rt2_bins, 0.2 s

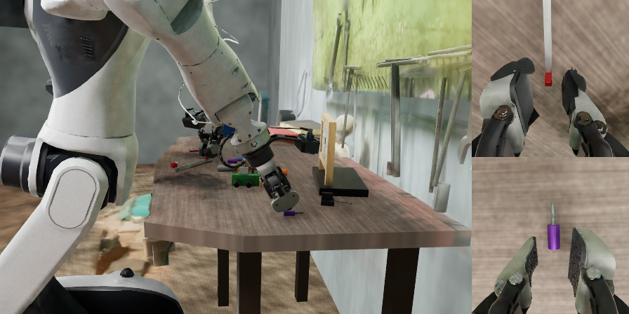R 413 -268 29, 50 -1 -87, -2 -100 0, 28. L 257 204 32, -18 -19 -96, -72 69 0, 22. Camera 214 -1083 336, 10 97 -24, 99 -11 0

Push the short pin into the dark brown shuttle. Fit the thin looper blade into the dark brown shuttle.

0 128 127 124 128 128 128 199 128 128 124 128 128 128 212
